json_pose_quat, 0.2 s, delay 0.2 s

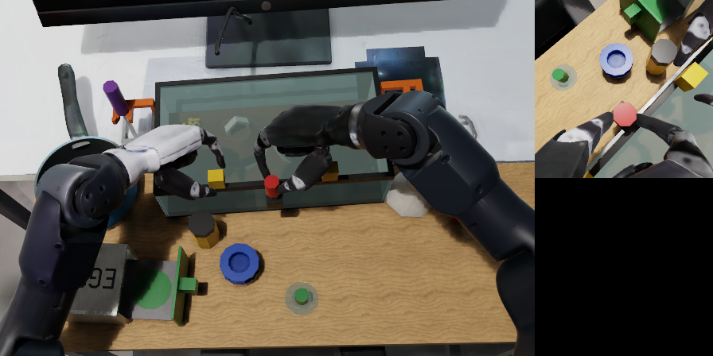R 465 6 141, -37 34 -87, 69 72 -1, 19, tips 15 97 170, 16 134 185, 0 93 117, -19 97 120, -36 103 117. L 486 89 120, -20 -60 -77, 95 -31 0, 35, tips -4 91 164, -3 145 176, 10 97 112, 24 100 112, 41 104 109. Camera 148 -4 874, 40 2 -91, -2 -100 -4
{"right": {"position": [0.465, 0.006, 0.141], "rotation": [0.241, -0.360, -0.897, -0.090], "gripper": 0.019, "thumb": [0.015, 0.097, 0.170], "index": [0.016, 0.134, 0.185], "middle": [0.000, 0.093, 0.117], "ring": [-0.019, 0.097, 0.120], "little": [-0.036, 0.103, 0.117]}, "left": {"position": [0.486, 0.089, 0.120], "rotation": [0.198, 0.761, 0.554, -0.273], "gripper": 0.035, "thumb": [-0.004, 0.091, 0.164], "index": [-0.003, 0.145, 0.176], "middle": [0.010, 0.097, 0.112], "ring": [0.024, 0.100, 0.112], "little": [0.041, 0.104, 0.109]}}

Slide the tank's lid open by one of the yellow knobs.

{"right": {"position": [0.464, 0.005, 0.160], "rotation": [0.240, -0.358, -0.898, -0.092], "gripper": 0.000}, "left": {"thumb": [-0.003, 0.092, 0.164], "index": [-0.003, 0.144, 0.176]}}
